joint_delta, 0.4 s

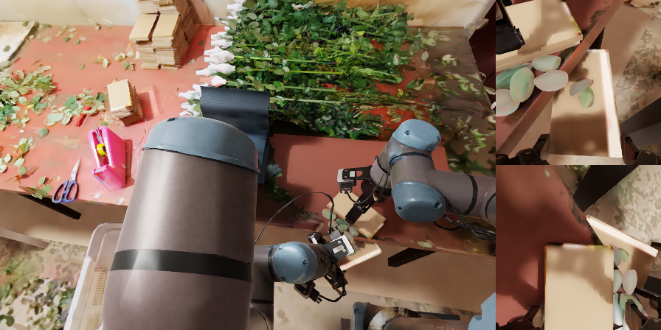R joints 83 -90 139 -126 -82 -57, 317 -175 19, -19 17 -97, -73 63 25, 87. L joints 2 -63 148 -201 -79 -201, 197 -115 -42, 20 -41 -89, -90 -44 0, 78. Camera 51 27 781, 47 14 -87, 9 -99 -11

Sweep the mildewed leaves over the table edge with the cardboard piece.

R503497503499501504501 L500500502497500500460
